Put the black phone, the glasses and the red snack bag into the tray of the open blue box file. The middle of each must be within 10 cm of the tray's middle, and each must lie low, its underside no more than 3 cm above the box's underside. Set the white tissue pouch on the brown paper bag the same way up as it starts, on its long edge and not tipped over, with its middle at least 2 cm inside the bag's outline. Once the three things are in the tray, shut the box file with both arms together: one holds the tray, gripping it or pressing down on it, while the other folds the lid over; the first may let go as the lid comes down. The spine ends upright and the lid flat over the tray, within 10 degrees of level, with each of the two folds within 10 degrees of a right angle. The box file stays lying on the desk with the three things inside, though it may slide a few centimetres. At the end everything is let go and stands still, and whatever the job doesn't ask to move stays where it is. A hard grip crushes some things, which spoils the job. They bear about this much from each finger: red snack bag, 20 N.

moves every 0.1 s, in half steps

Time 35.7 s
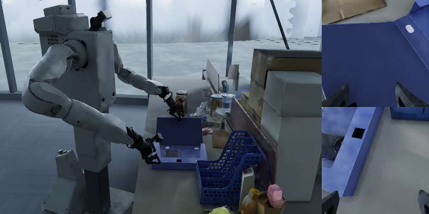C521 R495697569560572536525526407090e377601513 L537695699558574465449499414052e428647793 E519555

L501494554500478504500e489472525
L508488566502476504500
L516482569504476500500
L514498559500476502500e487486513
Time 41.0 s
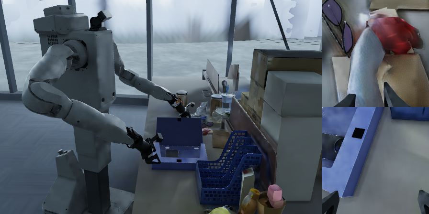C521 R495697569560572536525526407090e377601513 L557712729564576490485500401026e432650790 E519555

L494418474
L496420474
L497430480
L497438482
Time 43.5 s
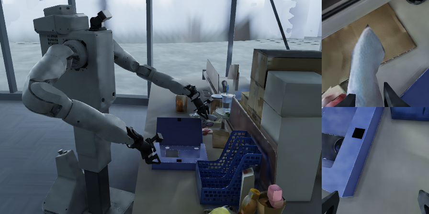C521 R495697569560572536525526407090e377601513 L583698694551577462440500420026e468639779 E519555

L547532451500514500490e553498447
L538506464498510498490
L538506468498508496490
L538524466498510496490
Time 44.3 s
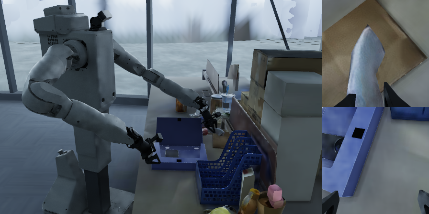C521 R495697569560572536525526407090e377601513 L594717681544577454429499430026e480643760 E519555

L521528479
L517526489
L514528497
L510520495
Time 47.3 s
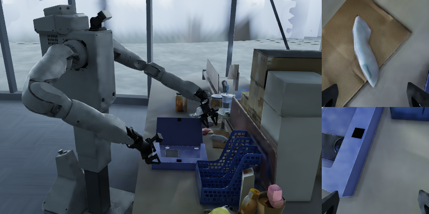C521 R495697569560572536525526407090e377601513 L588707692528584453414500449078e483632771 E519555

L483436583518528505500
L484440571516528503500
L491452555512522501500
L487472549510522503500
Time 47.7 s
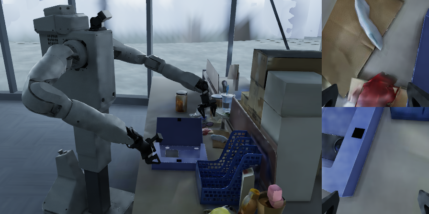C521 R495697569560572536525526407090e377601513 L585697705517589458406502465078e483621779 E519555

L485486545510522503500
L490492539508516504500
L498502528508512502500
L503508522506510500500
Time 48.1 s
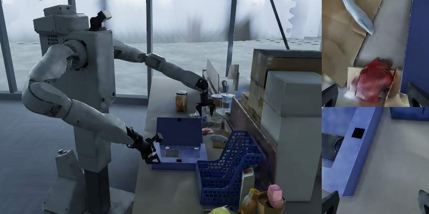C521 R495697569560572536525526407090e377601513 L582698711510592461403501477078e484618781 E519555

L503512518506510502500
L499514516504508502500
L500506506e500508494
L500506502502504500500
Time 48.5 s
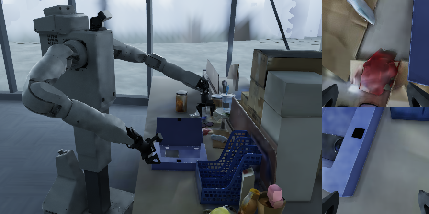C521 R495697569560572536525526407090e377601513 L583699714509593463402502481078e484618780 E519555

L498512504502506502500
L492518506504508504500
L497516510504506504500
L500508506
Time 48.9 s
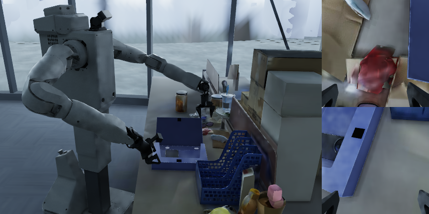C521 R495697569560572536525526407090e377601513 L581702716505594465401500485078e485619779 E519555

hold
hold
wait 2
L499504510500506500500
L497510522500512502500
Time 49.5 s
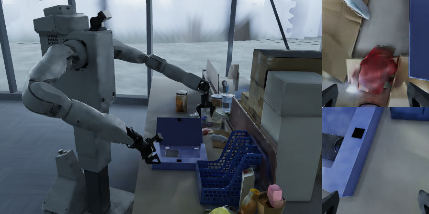C521 R495697569560572536525526407090e377601513 L581703716503593465401499489078e485620778 E519555

L498538526500512502500
L499560520498510498500
L494548506498506500500
L488554503500506502500
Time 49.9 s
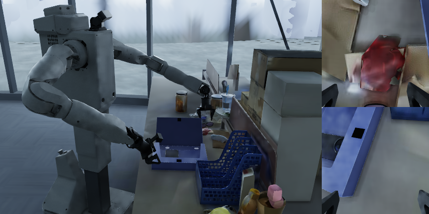C521 R495697569560572536525526407090e377601513 L582711720502593463400501495078e486622775 E519555

L488566505500508500500
L492558504500508500500
L487554491
L492550472500502500500
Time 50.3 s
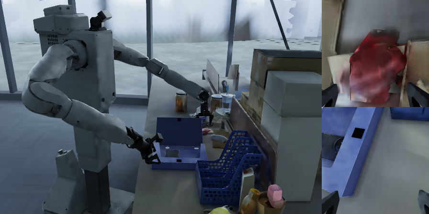C521 R495697569560572536525526407090e377601513 L581722720500593464400500500078e486627771 E519555

L492546470
L492542474
L493532490
L496524502
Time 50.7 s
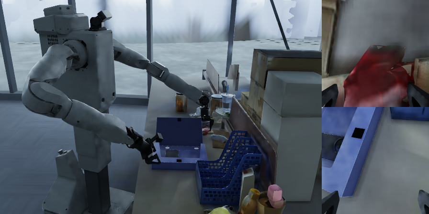C521 R495697569560572536525526407090e377601513 L580728714500593463400501501078e487630766 E519555

L496512502500502502495
L498506506502500500495
L498502506502500500494
L496502506502500502494
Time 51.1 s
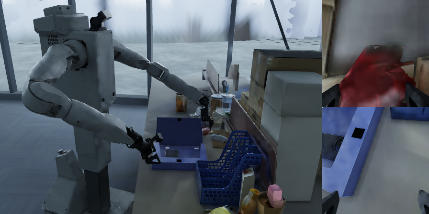C521 R495697569560572536525526407090e377601513 L581729715501593463400501501071e487631765 E519555

L496502504502500502494
L494502504500500502494
L496502504500500500494
L496502504500500500494
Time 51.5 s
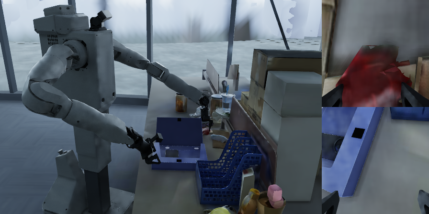C521 R495697569560572536525526407090e377601513 L581729715501593463400501501063e487631765 E519555

L496502502500500500494
L496502500500500502495
L496502500500500502495
L506492502498502498507
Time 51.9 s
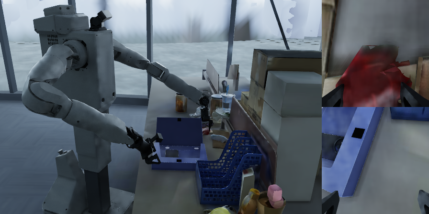C521 R495697569560572536525526407090e377601513 L581729715500593463400501501062e487631765 E519555

L516482505494502496500
L526464506490502493500
L535448508487502489500
L527422514491498487500
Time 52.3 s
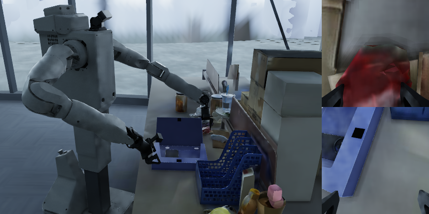C521 R495697569560572536525526407090e377601513 L583725717502591458400504504062e487629767 E519555

L513404523497494486500e474464570
L509394519499494488500e474460570
L509404523502492492500
L505412512502496496500
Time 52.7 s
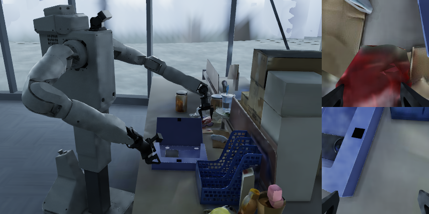C521 R495697569560572536525526407090e377601513 L584707721510590458401510499062e483622779 E519555

L506408500
L508410492
L512414493
L512444495
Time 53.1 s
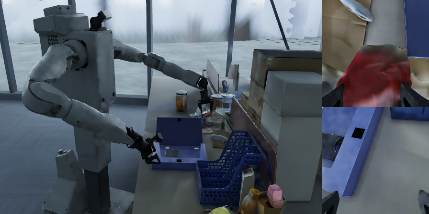C521 R495697569560572536525526407090e377601513 L583695719509590458401510500062e482617784 E519555

L512470501
L510484497
L508488498
L508488496
L508486496
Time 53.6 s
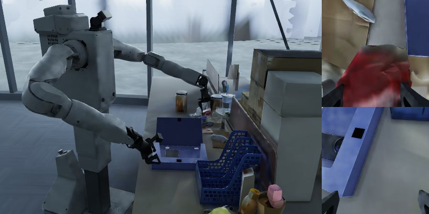C521 R495697569560572536525526407090e377601513 L584693720510590458401511500062e481616784 E519555

L508488496
L506492498
L502494498
hold
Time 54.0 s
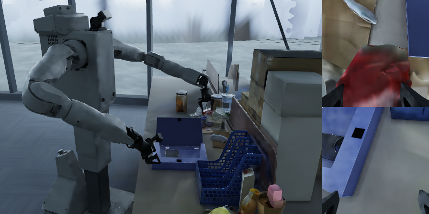C521 R495697569560572536525526407090e377601513 L584692720511590458401512500062e482616784 E519555

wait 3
L485498485
L468498468
L451498451500502504500
L443502449
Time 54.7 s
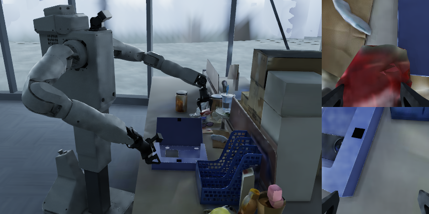C521 R495697569560572536525526407090e377601513 L579690712510590458401511499062e481616785 E519555

L452502461
L450504461502502502500
L447504457
L445502453502502504500
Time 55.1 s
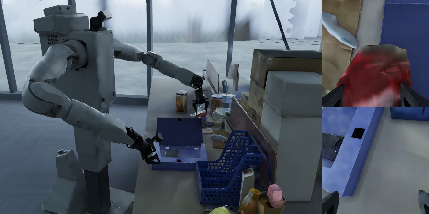C521 R495697569560572536525526407090e377601513 L570690703509590458401510499062e479616787 E519555

L458504466
L464506466
L457508456
L447510449502502504500
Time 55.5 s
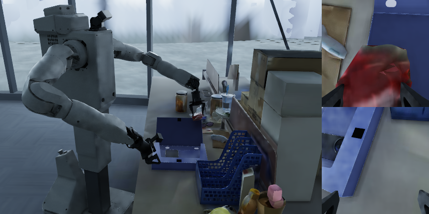C521 R495697569560572536525526407090e377601513 L563691696509591460400509499062e478617787 E519555

L455508459e494520492
L463510458e495524490
L453518453
L445522447504502504500
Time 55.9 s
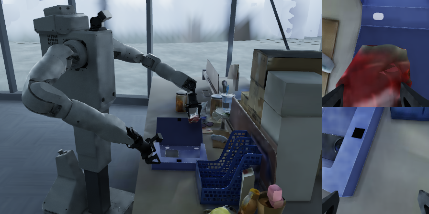C521 R495697569560572536525526407090e377601513 L555692687507591460400508500062e478620785 E519555

L457514458
L463512456
L459514450
L453518445502502502500
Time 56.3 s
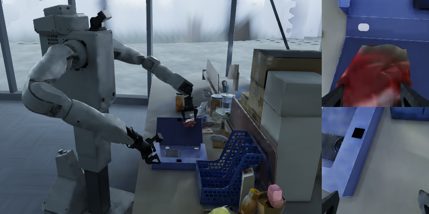C521 R495697569560572536525526407090e377601513 L548695678505592461400506500062e478624782 E519555

L463514456
L465512454
L461516452500500502500
L453520445
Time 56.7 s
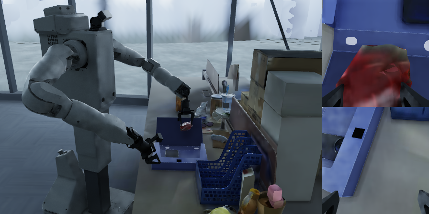C521 R495697569560572536525526407090e377601513 L541698669504592461400505500062e479628778 E519555

L463514456500502504500
L459514454
L459514450502502502500
L453518443
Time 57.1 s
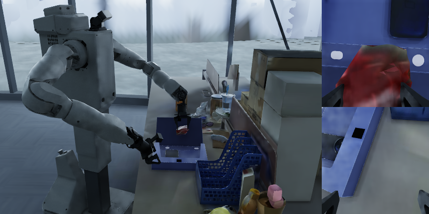C521 R495697569560572536525526407090e377601513 L534701660503593462400503501062e480633773 E519555

L463512454
L459514454500504504500
L461520452
L458518442
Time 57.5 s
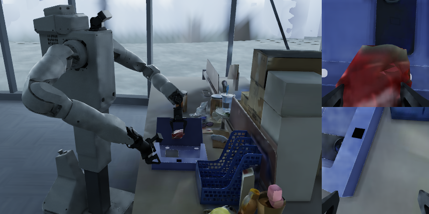C521 R495697569560572536525526407090e377601513 L527704650501593463400502502062e480638768 E519555

L465512454
L465524458500502504500
L469532454e506518462
L471532454e508516461
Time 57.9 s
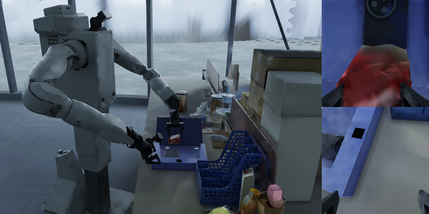C521 R495697569560572536525526407090e377601513 L520710642500593463400501503062e480643761 E519555

L471538450
L489540455
L498528464
L496530472
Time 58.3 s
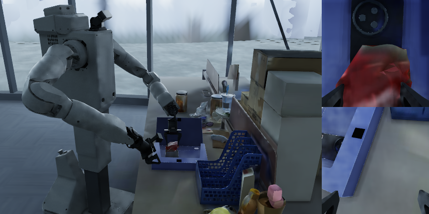C521 R495697569560572536525526407090e377601513 L518716634499593463400500503062e480647753 E519555

L497532476
L497530480
L495522484e507500482
L497518488e509496487
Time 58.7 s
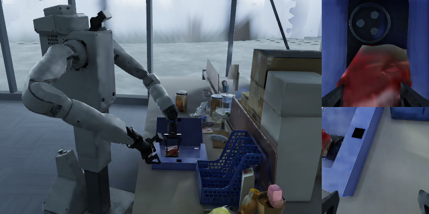C521 R495697569560572536525526407090e377601513 L517723631499593464400500503062e480649750 E519555

L496516492
L510508491
L507506490
L502506492
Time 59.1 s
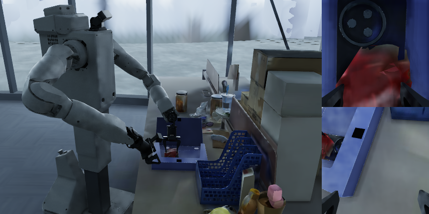C521 R495697569560572536525526407090e377601513 L516725629498593464400499503062e480649748 E519555

L500508494
L500512494e510492491
L502508498502502500520e510492493
L502500498502502500520
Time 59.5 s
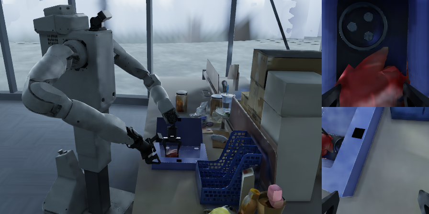C521 R495697569560572536525526407090e377601513 L517726628498593464400499504074e481649747 E519555

L502500500500500498513
hold
hold
L498502502
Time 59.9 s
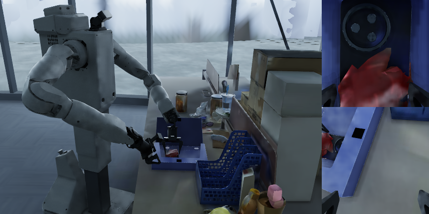C521 R495697569560572536525526407090e377601513 L517726628499593463400500504081e481649747 E519555

hold
hold
hold
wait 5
L500476504
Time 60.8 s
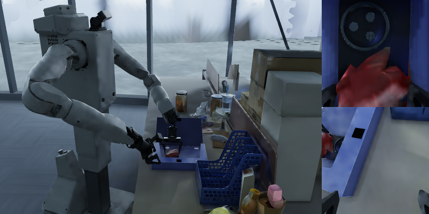C521 R495697569560572536525526407090e377601513 L517726628499593464400500503081e481649747 E519555

L500454508
L507430520500496500500
L516420535500490500500
L529436552498482498500
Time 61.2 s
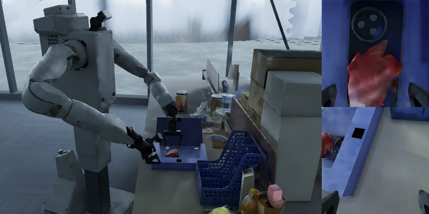C521 R495697569560572536525526407090e377601513 L519714632501593463400501499081e482646753 E519555

L534464566498474496500
L522488567500476498500e505456558
L518496571502478502500
L538480566500472496500
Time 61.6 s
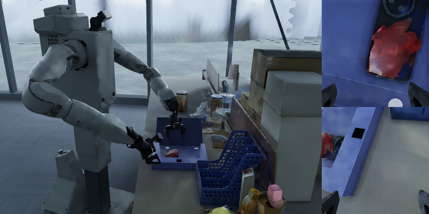C521 R495697569560572536525526407090e377601513 L525711644510592463402503480081e481640764 E519555

L531480554498476496500
L523484557498476498500
L530486564498472496500
L511498553498478502500
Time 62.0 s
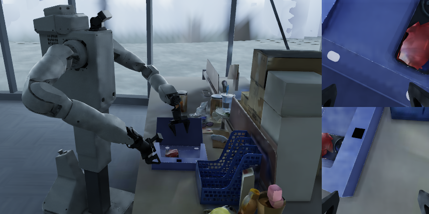C521 R495697569560572536525526407090e377601513 L533705655521591463408506462081e477637772 E519555

L512502559500476502480e486474539
L522494561498472498480e490468541
L521486547496478498490
L533480554498476494500
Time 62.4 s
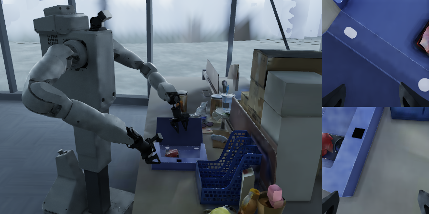C521 R495697569560572536525526407090e377601513 L537705666528590467416506446060e474634779 E519555

L532484560498470496500
L513496547498478500500e496468530
L507504552498478502500e500460530
L524490561498472498500
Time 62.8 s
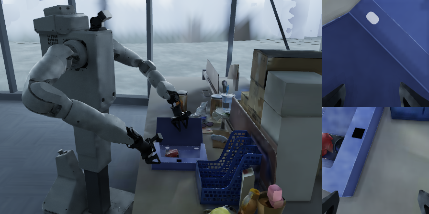C521 R495697569560572536525526407090e377601513 L539706676533590471427505432061e472630784 E519555

L543470548498476492500
L533478552498476494500
L523488555496472498500
L509500546498478502500e495474520
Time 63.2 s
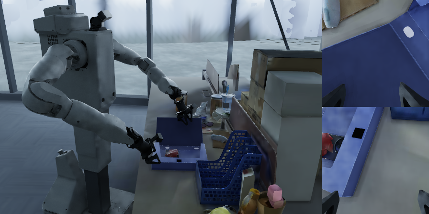C521 R495697569560572536525526407090e377601513 L548700686543587476442507419061e470627788 E519555

L517494551500478500500e497470520
L532480558498472496500
L537472546498476494500
L527482552498476496500
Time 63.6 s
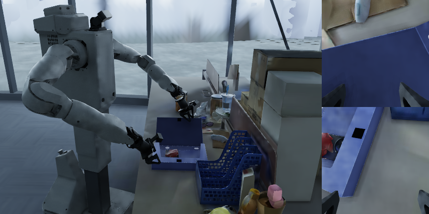C521 R495697569560572536525526407090e377601513 L554696695549586483457507410061e469622792 E519555

L526486559496470496500
L515496549498478498500
L519496553500478498500
L530488558498472498500
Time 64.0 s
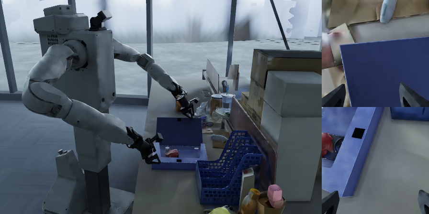C521 R495697569560572536525526407090e377601513 L557696705552585490473506404061e467620794 E519555

L527488550498476498500
L528490558498476498500
L528492562496472496500
L525492555498476498500
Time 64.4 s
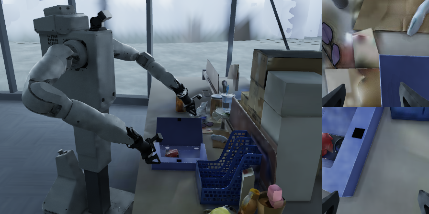C521 R495697569560572536525526407090e377601513 L563694716555583498491504401061e466618796 E519555

L528494558500476498500
L532492560498472496500
L527494554498474496500
L529506554498474498500
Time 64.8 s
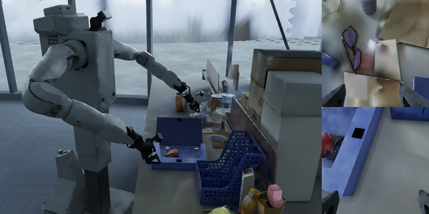C521 R495697569560572536525526407090e377601513 L569692727557582507508503400061e466617797 E519555

L533514554496474498500
L533516550498476498500
L522526529498482498500
L517532511496486498500
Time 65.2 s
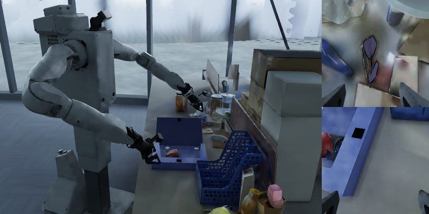C521 R495697569560572536525526407090e377601513 L576696737557581516524502403061e466619796 E519555

L512532503496490500500
L510526501498492500500
L510520503498494500500
L508516504498494500500
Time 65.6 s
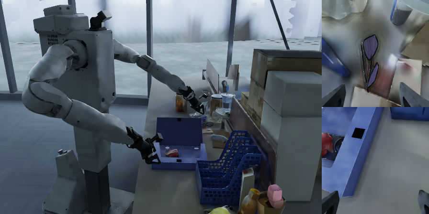C521 R495697569560572536525526407090e377601513 L577701737556581517529500404061e467623793 E519555

L508512502e512496493
L508510502500496500500e512494493
L512504501498496498500
L518496503498494496500
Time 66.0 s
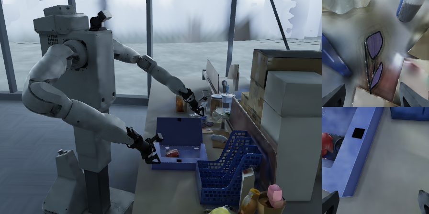C521 R495697569560572536525526407090e377601513 L577705739555581520532501405061e468623792 E519555

L512496499
L504500494
L502498494
L504496496
